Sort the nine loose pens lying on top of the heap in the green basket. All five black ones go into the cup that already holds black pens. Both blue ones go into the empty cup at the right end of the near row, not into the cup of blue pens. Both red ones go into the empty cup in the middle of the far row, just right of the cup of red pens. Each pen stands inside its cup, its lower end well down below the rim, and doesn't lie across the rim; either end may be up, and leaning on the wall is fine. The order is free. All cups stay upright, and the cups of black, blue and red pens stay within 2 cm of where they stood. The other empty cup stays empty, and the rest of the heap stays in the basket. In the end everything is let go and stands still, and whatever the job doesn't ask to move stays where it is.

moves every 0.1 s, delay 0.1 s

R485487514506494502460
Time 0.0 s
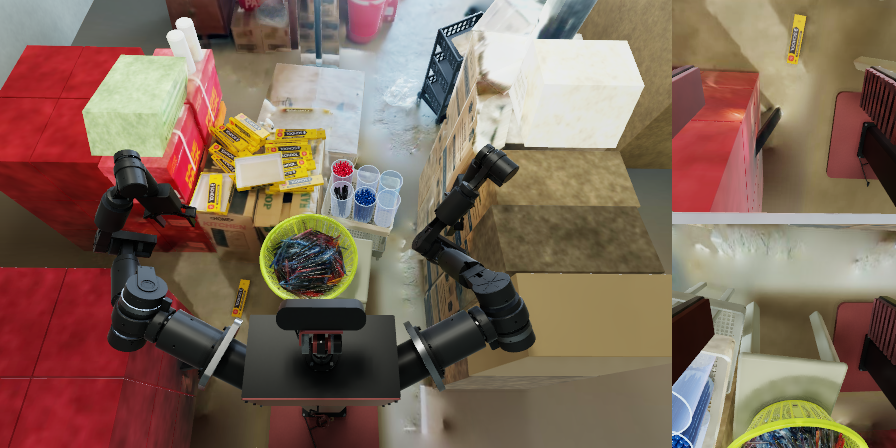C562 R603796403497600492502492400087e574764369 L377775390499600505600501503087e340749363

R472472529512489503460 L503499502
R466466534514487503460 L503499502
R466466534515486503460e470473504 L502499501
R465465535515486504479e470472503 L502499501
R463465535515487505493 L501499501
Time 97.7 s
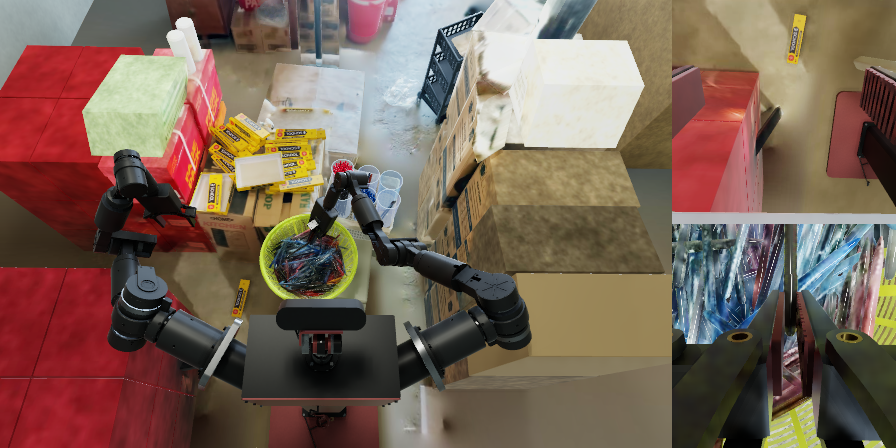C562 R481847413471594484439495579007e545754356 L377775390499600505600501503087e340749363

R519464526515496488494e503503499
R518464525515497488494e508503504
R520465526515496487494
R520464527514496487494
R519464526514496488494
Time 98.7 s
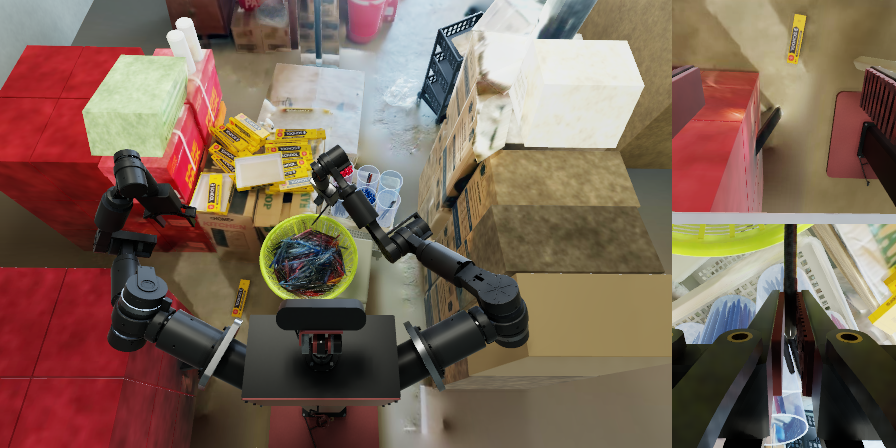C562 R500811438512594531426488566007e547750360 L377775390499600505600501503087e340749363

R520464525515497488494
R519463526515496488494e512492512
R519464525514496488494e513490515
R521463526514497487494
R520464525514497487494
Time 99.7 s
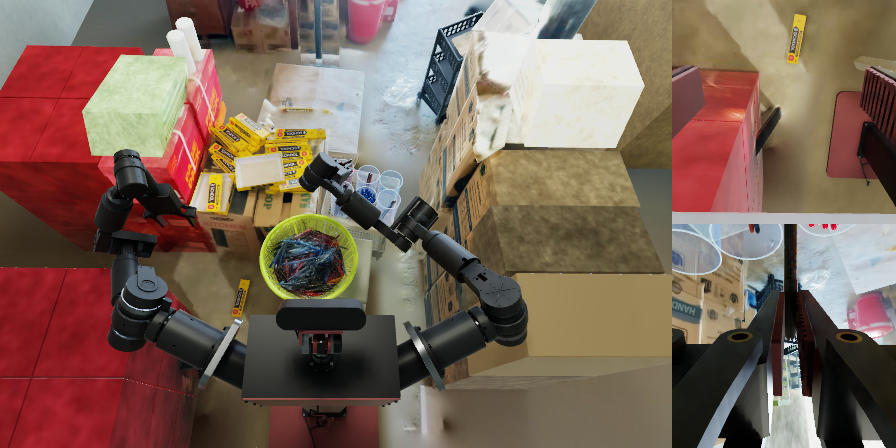C562 R517781459536564567416491554007e553746366 L377775390499600505600501503087e340749363

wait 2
R498509502e498501498
R495532506500501500494e494506493
R493561508e490511487
R492582504e488515482
R493588498e487514481
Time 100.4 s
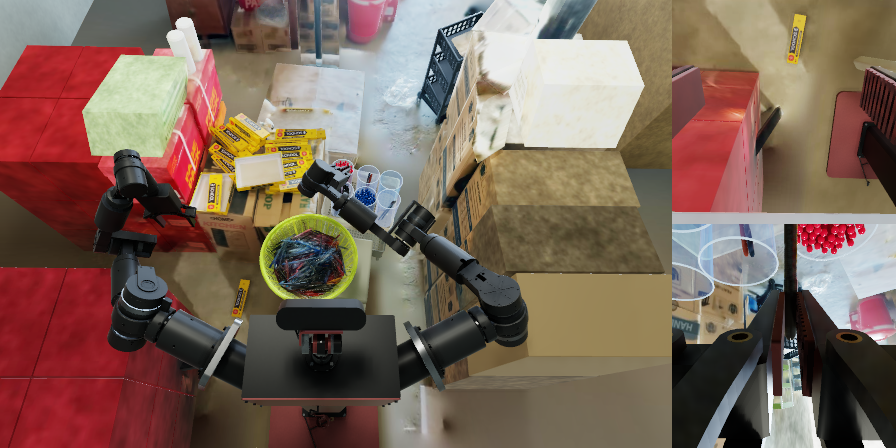C562 R515797462537564567417490555007e552749364 L377775390499600505600501503087e340749363

R495579491e488511483
R498553491e492507488
R499522495e498504495
R499505498
hold
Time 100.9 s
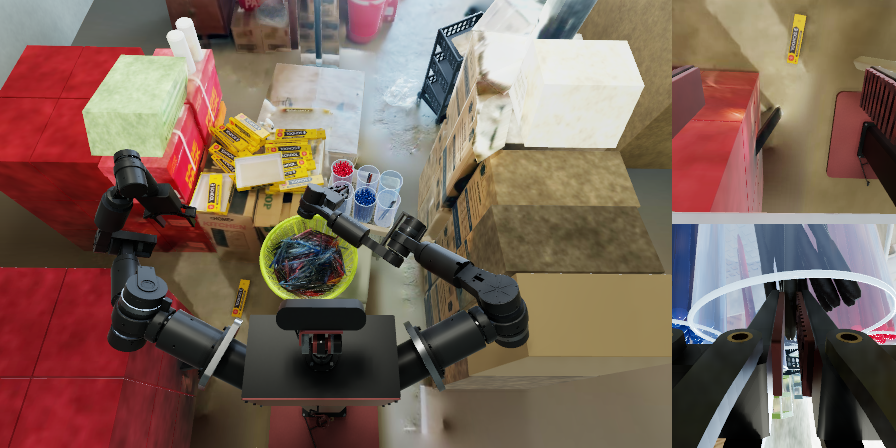C562 R514825460538564567417492555007e548753357 L377775390499600505600501503087e340749363

hold
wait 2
R500500501500499500514
R500500500500499500512
R500500500500500500510
hold
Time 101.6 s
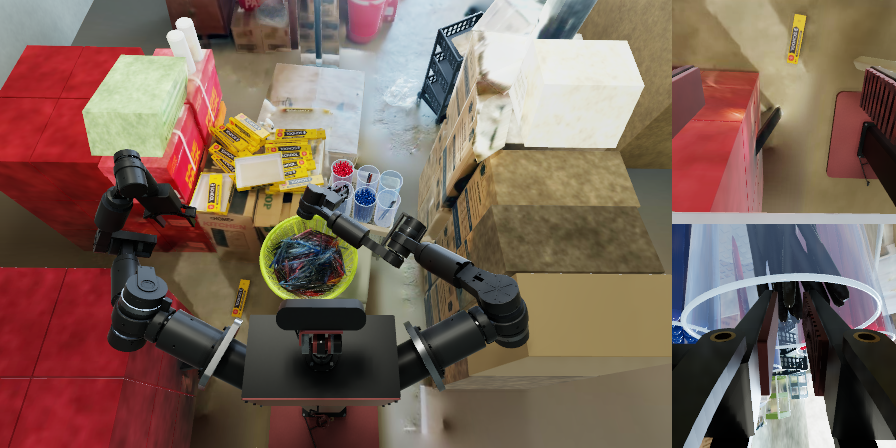C562 R513824460537564567416491554016e548754357 L377775390499600505600501503087e340749363

hold
hold
hold
R500477500
R500455500
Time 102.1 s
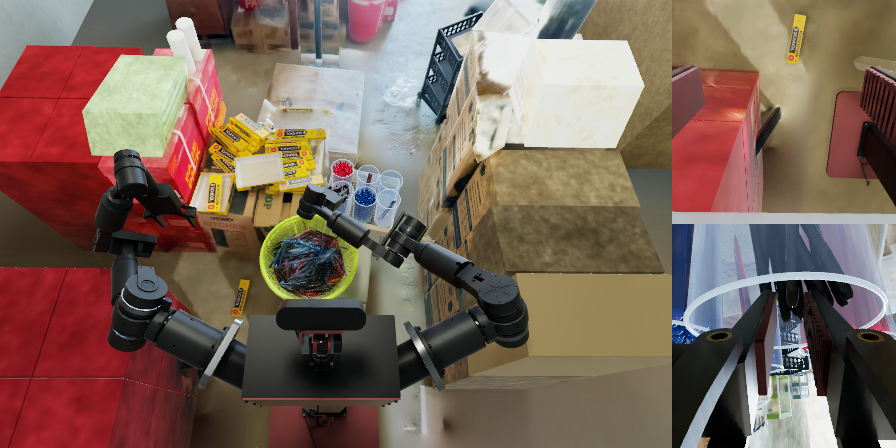C562 R513823459537565567416492554017e548753358 L377775390499600505600501503087e340749363

R500445494501500501514
R500445486500500501514
R500448478500500501531e510492513
R501452473500501500524e508490512
R500470484501500500516
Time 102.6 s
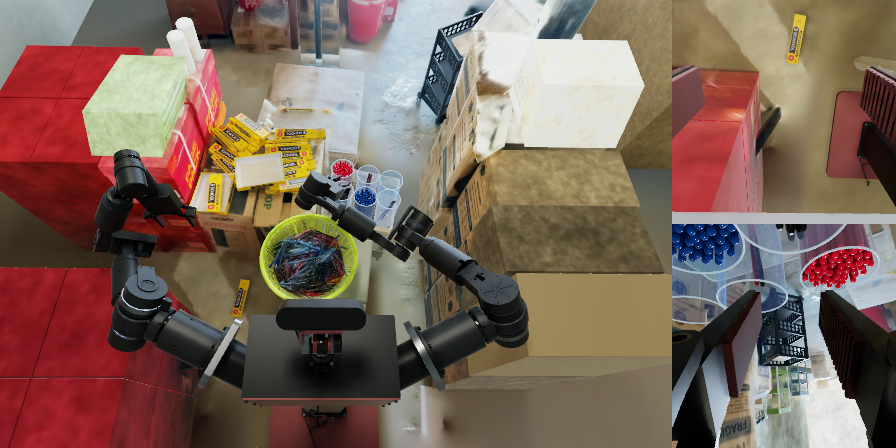C562 R513797452537565566416492554042e553752362 L377775390499600505600501503087e340749363

R499491496
hold
hold
hold
hold
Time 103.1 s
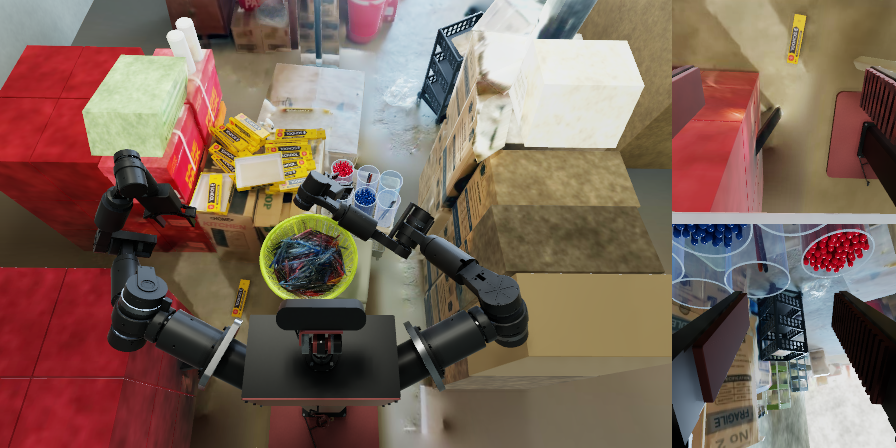C562 R513792450536565567416491554051e554751364 L377775390499600505600501503087e340749363

hold
hold
hold
hold
hold
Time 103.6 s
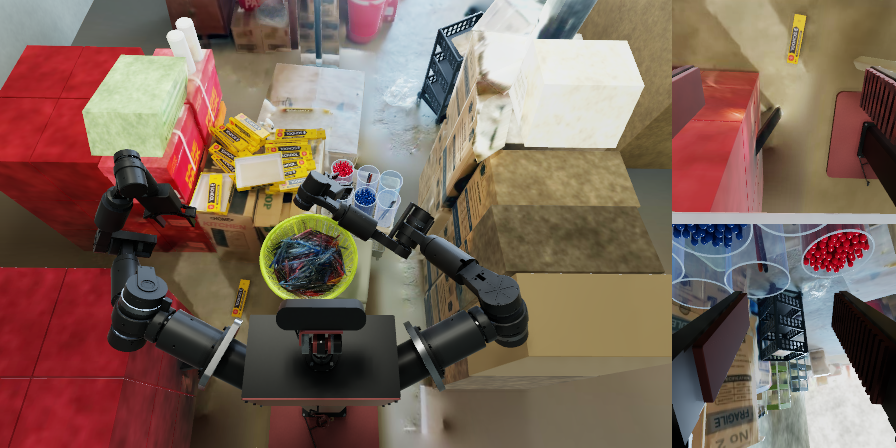C562 R513792450536565567416491554051e554751364 L377775390499600505600501503087e340749363

hold
hold
hold
hold
hold
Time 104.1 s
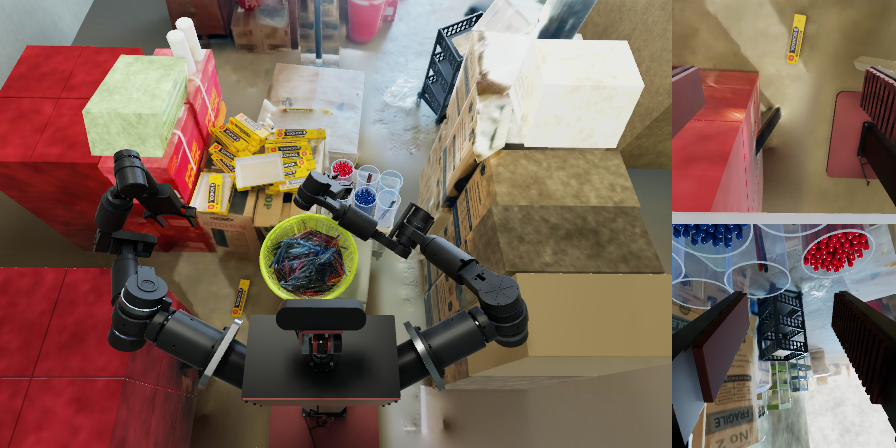C562 R513792450536565567416491554051e554751364 L377775390499600505600501503087e340749363

done
